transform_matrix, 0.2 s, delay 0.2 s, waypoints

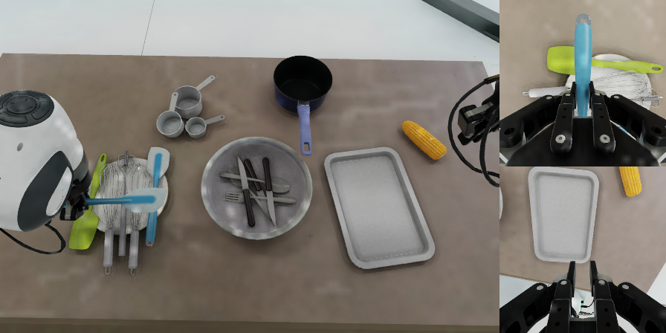R 450 -385 314, 0 0 -100, 24 -97 0, 20. L 377 366 127, -2 23 -97, 100 7 0, 19. Camera 143 -4 790, 45 1 -89, 3 -100 0
right matrix: 0.970 0.244 -0.004 0.450 0.244 -0.970 -0.002 -0.385 -0.004 0.001 -1.000 0.314; gripper: 0.020
left matrix: -0.067 0.998 -0.017 0.377 0.971 0.070 0.227 0.366 0.227 -0.001 -0.974 0.127; gripper: 0.019

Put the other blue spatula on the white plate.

right matrix: 0.967 0.254 -0.002 0.446 0.254 -0.967 0.003 -0.345 -0.001 -0.004 -1.000 0.296
left matrix: -0.071 0.997 -0.021 0.376 0.971 0.074 0.227 0.366 0.228 -0.005 -0.974 0.096; gripper: 0.000
